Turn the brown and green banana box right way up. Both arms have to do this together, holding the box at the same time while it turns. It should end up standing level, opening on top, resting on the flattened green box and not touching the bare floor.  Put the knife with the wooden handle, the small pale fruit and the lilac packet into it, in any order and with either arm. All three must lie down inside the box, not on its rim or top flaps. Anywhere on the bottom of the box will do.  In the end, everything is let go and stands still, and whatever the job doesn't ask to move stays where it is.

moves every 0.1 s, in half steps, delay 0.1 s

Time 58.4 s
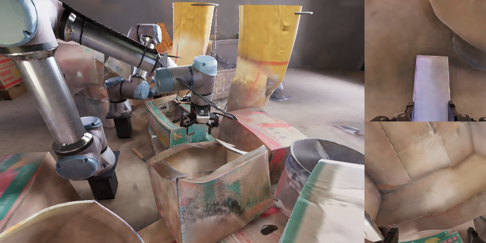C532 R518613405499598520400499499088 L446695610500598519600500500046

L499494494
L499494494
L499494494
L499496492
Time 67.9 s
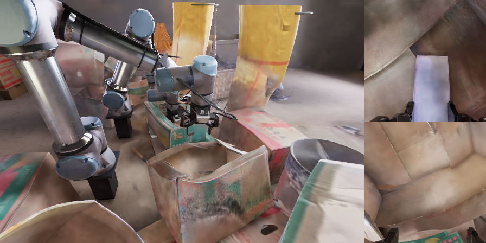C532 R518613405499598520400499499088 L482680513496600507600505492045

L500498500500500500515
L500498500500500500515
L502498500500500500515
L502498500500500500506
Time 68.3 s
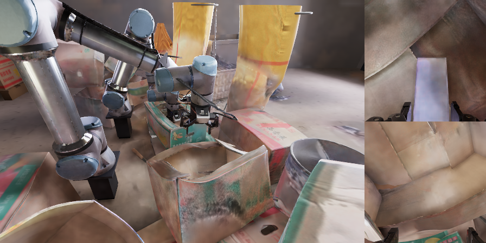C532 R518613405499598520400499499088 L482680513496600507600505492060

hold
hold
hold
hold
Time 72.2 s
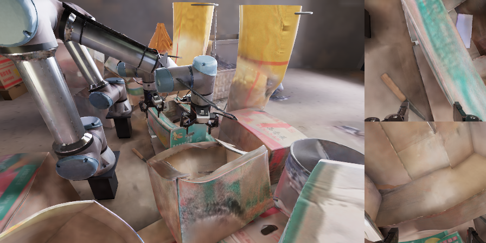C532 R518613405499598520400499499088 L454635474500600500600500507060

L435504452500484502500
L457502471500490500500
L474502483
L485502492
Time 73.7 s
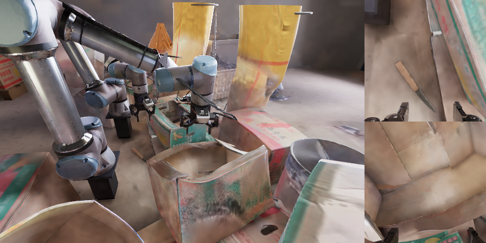C532 R518613405499598520400499499088 L446636468500600500599500514060

L518546486500486502500
L521566480500482500500
L523584477500476500500
L519602474500472500500
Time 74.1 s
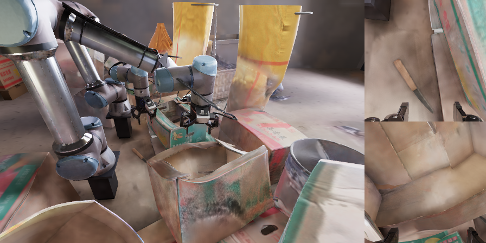C532 R518613405499598520400499499088 L448642466500600500598500520060

L515616474500468500500
L507628473500464500500
L497636475500462500500
L485642478500460500500
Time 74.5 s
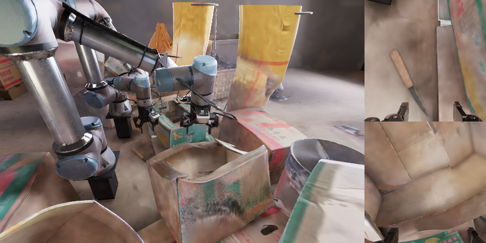C532 R518613405499598520400499499088 L450656463500600500594500533060

L474642483500460500500
L461638487500460500500
L453630492500460500500
L446620497500460500500
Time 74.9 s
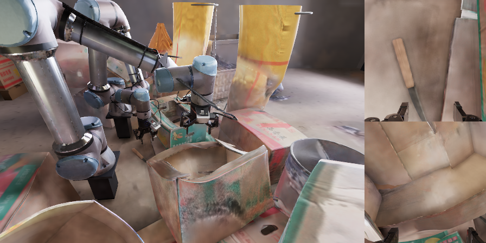C532 R518613405499598520400499499088 L447673461500600500587500549060

L441608503500462500500
L441596507500466500500
L442582509500470500500
L446566509500474500500
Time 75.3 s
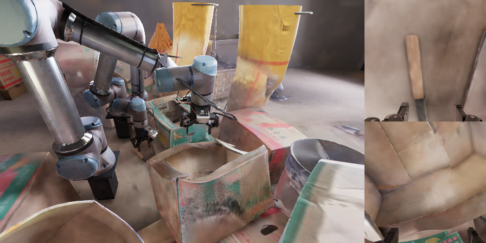C532 R518613405499598520400499499088 L440686461500600500579500562060

L455552508500478500500
L467536506500484500500
L479522503500490500500
L488512502
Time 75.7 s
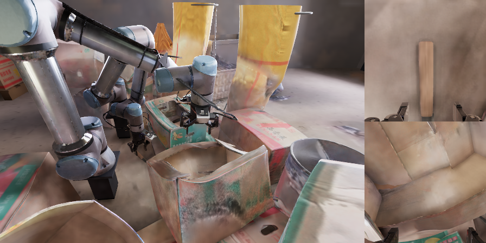C532 R518613405499598520400499499088 L435692462500600500573500568060

L494506501
L496504500
hold
hold
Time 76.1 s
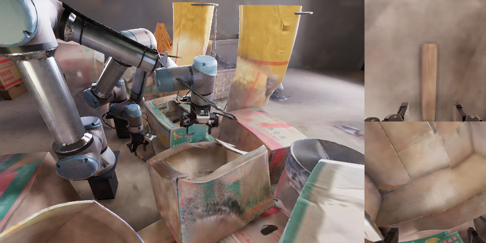C532 R518613405499598520400499499088 L434692462500600500572500569060

hold
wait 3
L502508498
L502518498
L500518498
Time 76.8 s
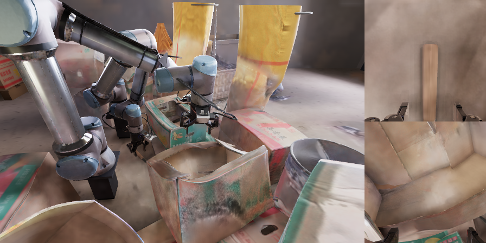C532 R518613405499598520400499499088 L434693462500600500572500569060

L500524496500498500492
L499524496500498500492
L499526496500498500492
L500524498500498500488
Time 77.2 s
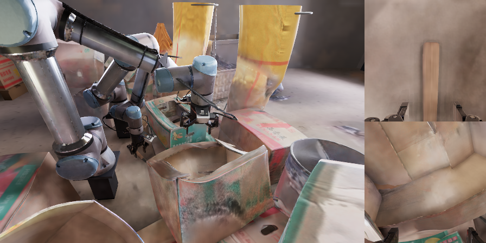C532 R518613405499598520400499499088 L434696462500600500572500569053

L500524498500500500495
L500520498500500500486
L500516500500500500486
L500510500500500500472
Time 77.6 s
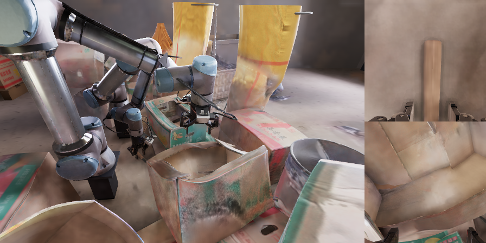C532 R518613405499598520400499499088 L434699461500600500572500569048

L500508500500500500473
L500504500500500500471
L500502500500500500472
L500500500500500500487
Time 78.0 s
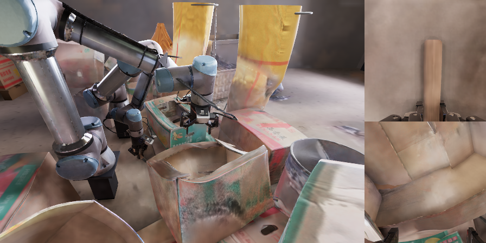C532 R518613405499598520400499499088 L434699461500600500572500569021

L500500500500500500490
L500496500500500500490
L500492500500500500490
L500486500
L500478500
L500470500
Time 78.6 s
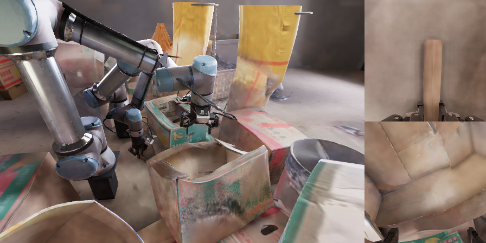C532 R518613405499598520400499499088 L434698461500600500572500569021

L500466500
L500472500
L498480500
L498488502
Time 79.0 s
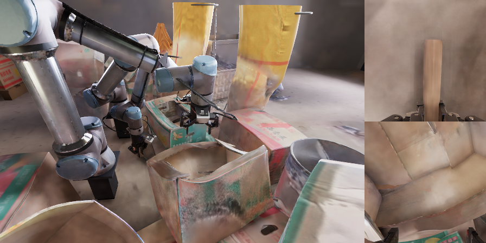C532 R518613405499598520400499499088 L434695461500600500572500569021

L498494502
L498496502
hold
hold
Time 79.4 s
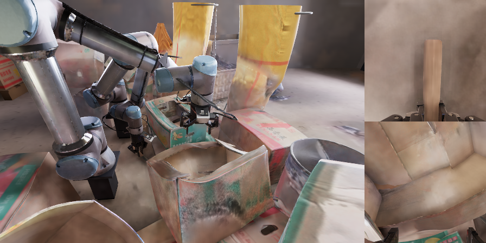C532 R518613405499598520400499499088 L434694461500600500572500569021

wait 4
L504498499
L510492497500504500490
L519482494500508500490
L531470492498514500490
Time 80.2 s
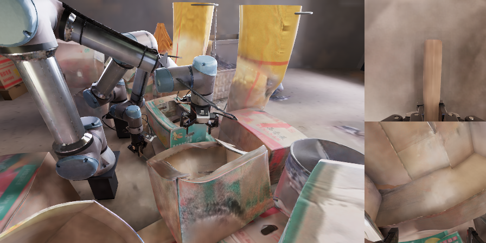C532 R518613405499598520400499499088 L434694461500600500573500569021

L541456491498518500490
L552440490498524500490
L558424491500528500490
L561408494500532500490
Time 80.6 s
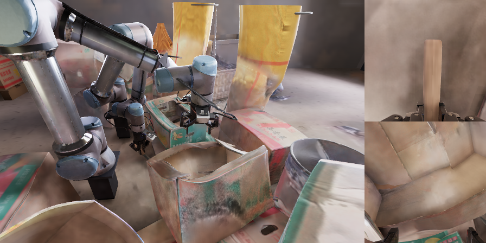C532 R518613405499598520400499499088 L439688461500600500578500563021

L559392495500536500490
L556378501500538500490
L550366506500540500490
L541358511500542500490
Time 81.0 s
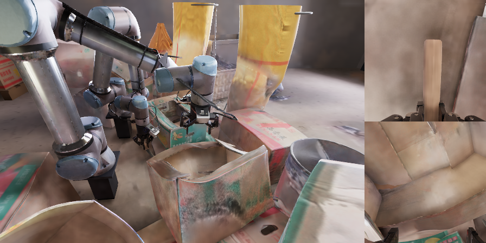C532 R518613405499598520400499499088 L446675460500600500586500550021

L530354518500542500490
L519352523500542500490
L507356527500540498490
L496362530500538498490
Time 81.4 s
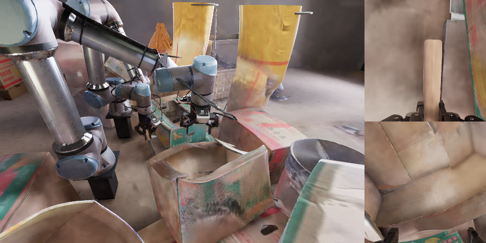C532 R518613405499598520400499499088 L450658462499600500594501534021

L486372531500534498490
L480386530500532500490
L476402527500526500490
L477422521500522500490
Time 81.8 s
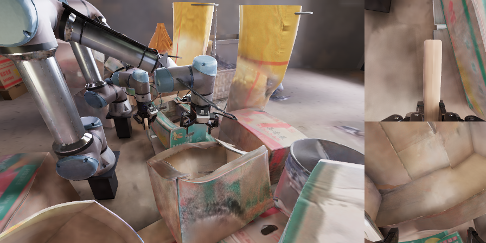C532 R518613405499598520400499499088 L448643466500600500598500521021

L482442516500516500490
L489462511500510500490
L495478505
L498488502
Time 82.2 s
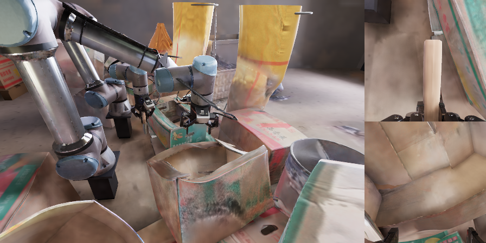C532 R518613405499598520400499499088 L446636468500600500599500515021

L500494500
hold
hold
hold
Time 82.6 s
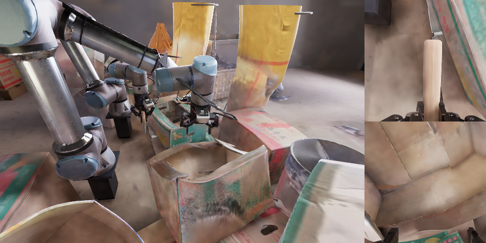C532 R518613405499598520400499499088 L446636468500600500599500514021

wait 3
L511500507
L537498529
L573494563500496500490
L610490606
L637486650500492500490
L648484690500490500490
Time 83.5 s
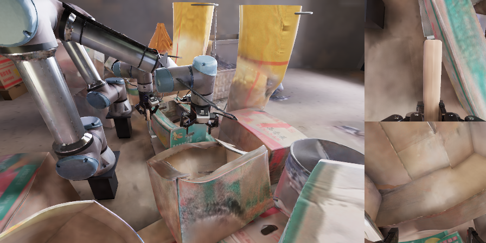C532 R518613405499598520400499499088 L455635476500600500599500515021

L640484719500490500490
L603488676500492500490
L581490677500494500490
L560490663500494500490
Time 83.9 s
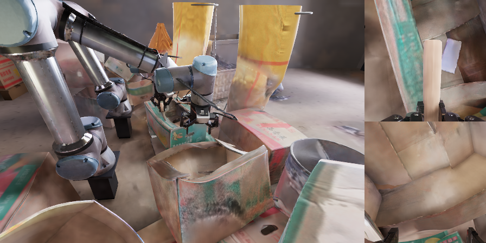C532 R518613405499598520400499499088 L471633499500600500598500519021

L543492636
L528494598
L515498560
L506500531
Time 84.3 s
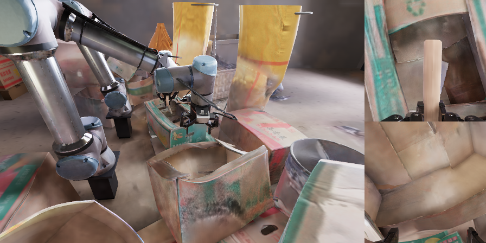C532 R518613405499598520400499499088 L476632514500600500598500520021

L502500514
L501500506
hold
hold
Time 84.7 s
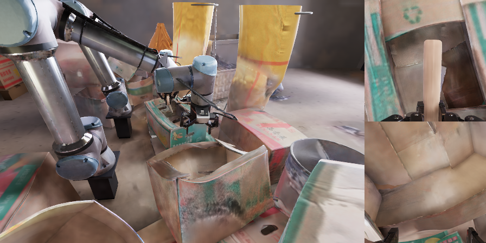C532 R518613405499598520400499499088 L477632516500600500598500521021

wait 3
L504506499
L513518496498504498490
L528538489495508495490
L543562481493512493490
L552588470489518493490
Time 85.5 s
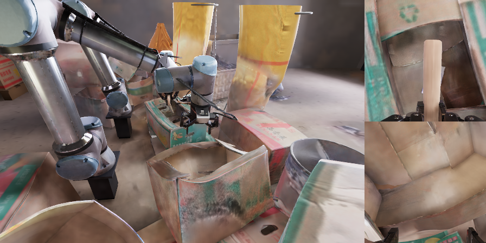C532 R518613405499598520400499499088 L479634516501600499598499519021

L560610459487522490490
L561628449485526490490
L556640440483528488490
L549646433482530486490
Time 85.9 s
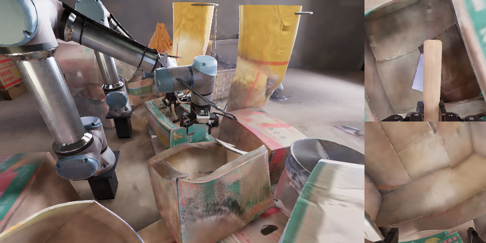C532 R518613405499598520400499499088 L487648511505600493599496510021

L535646430482530486490
L523640428484528486490
L511628429486526486490
L502610434487524488490
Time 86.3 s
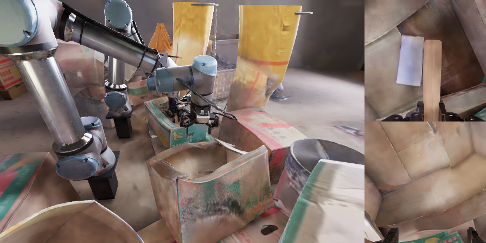C532 R518613405499598520400499499088 L491665503509598485600490498021

L495590443489520491490
L493564457491516493490
L494542471495510495490
L494524483496506498490
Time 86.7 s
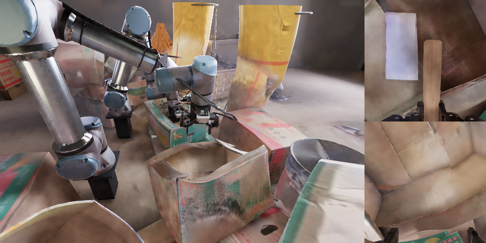C532 R518613405499598520400499499088 L491675497512597480599486491021

L495512489
L497506496
L497502496
L496502498
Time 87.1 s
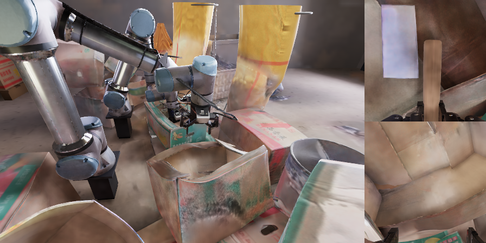C532 R518613405499598520400499499088 L491677496512597479598486490021

hold
hold
hold
hold
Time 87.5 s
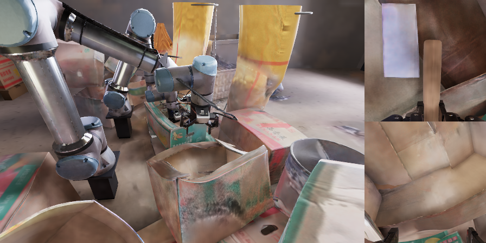C532 R518613405499598520400499499088 L490677495512597479598486490021

L500498500500500500535
L502496500500500500535
L502496500500500500535
L502496500500500500535
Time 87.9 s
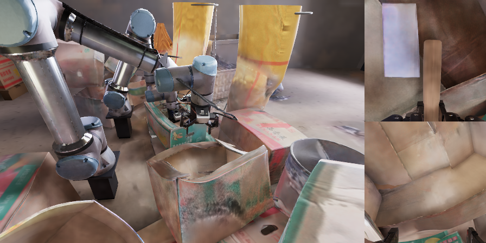C532 R518613405499598520400499499088 L490677495512597479598486490033

L502498500500500500522
L502498500500500500506
hold
hold
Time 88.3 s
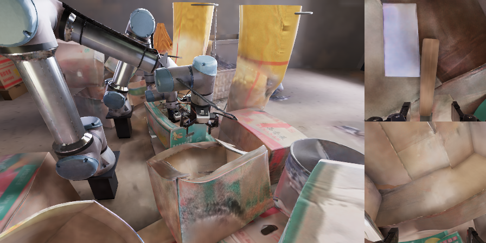C532 R518613405499598520400499499088 L490676495512597479598486490056

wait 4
L500496502
L503486506502500500500
L506470515506502503500
L509450523510504503500
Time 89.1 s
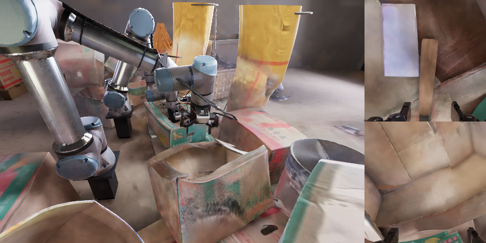C532 R518613405499598520400499499088 L491675495512597479598486490055

L508428533513504506500
L505408537515506508500
L499388542517506508500
L491372543519508510500
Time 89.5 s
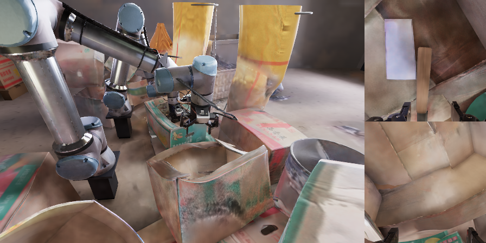C532 R518613405499598520400499499088 L492667499509598484599489487055

L478360544519508510500
L467352540519508510500
L457352537519508510500
L450360532519508508500
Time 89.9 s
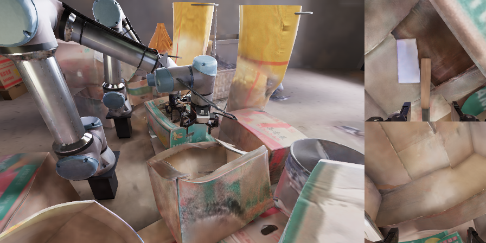C532 R518613405499598520400499499088 L489650504504600492598494483055

L448374526517508508500
L451396520513506508500
L462422515509504505500
L472450511506502503500
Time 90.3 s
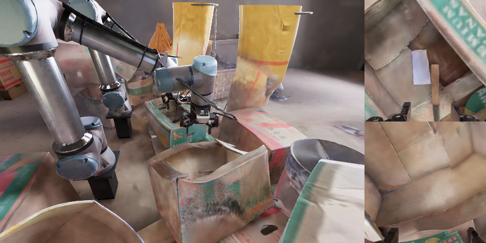C532 R518613405499598520400499499088 L484635507501600498598499480055

L483470506
L491484505
L496492503
L500498502
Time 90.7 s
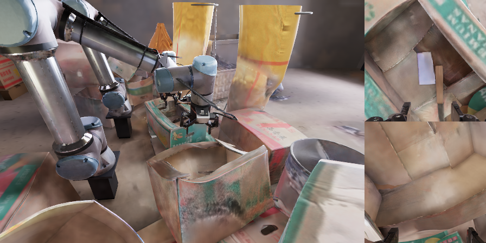C532 R518613405499598520400499499088 L482632508500600499598499480055

L500500502
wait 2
L509500505502502500500
L532498518504506497500
L570496539507512493500
L615496565512520487500
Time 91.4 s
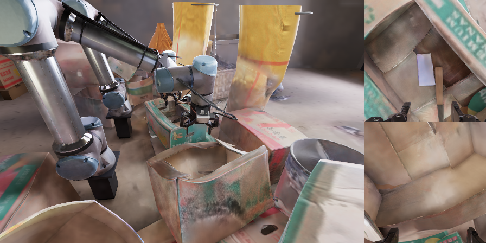C532 R518613405499598520400499499088 L484631509501600501598499479055

L664496595518526484500
L706502626523534479500
L743512655529540475500
L696514627525532481500
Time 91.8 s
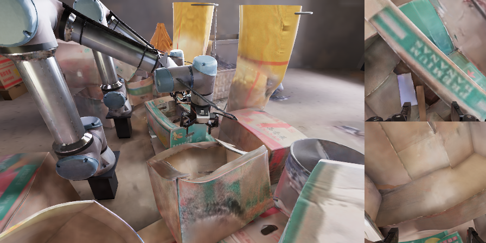C532 R518613405499598520400499499088 L504631521509599508594494467055

L711528649531536480500
L725544671537538480500
L680540639530530486500
L699558668536534484500
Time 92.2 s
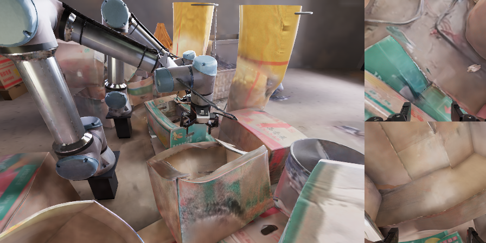C532 R518613405499598520400499499088 L530634540520596518587491452055

L706578691542536485500
L662568655536530488500
L671590681542532489500
L665612696547534492500
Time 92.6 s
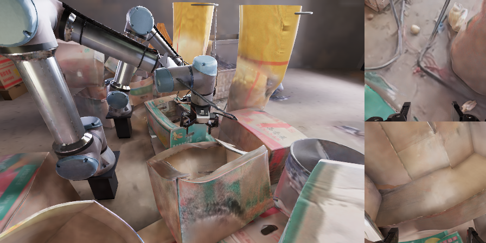C532 R518613405499598520400499499088 L552642560528591530580495440055

L628594657539526493500
L623616675545526496500
L608632681549526498500
L597652691555526499500
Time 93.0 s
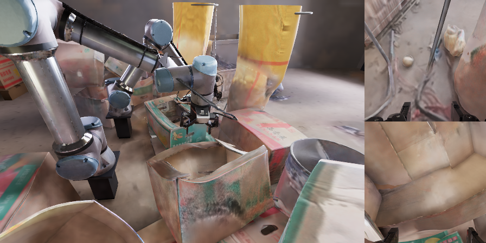C532 R518613405499598520400499499088 L569654581535584542572505430055

L570626650544520499500
L551632643544518501500
L532632633542516503500
L518636627542514505500
